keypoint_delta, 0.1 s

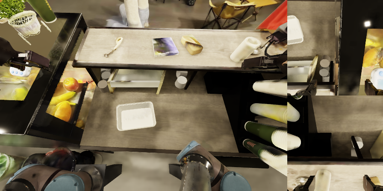R 394 323 285, 8 81 58, -100 5 8, 88. L -363 321 273, -1 94 35, -100 -2 4, 88. Camera 747, 0 89 46, 100 0 0

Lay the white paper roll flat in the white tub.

R494524524540449518549456563 L438474584497514420496514401
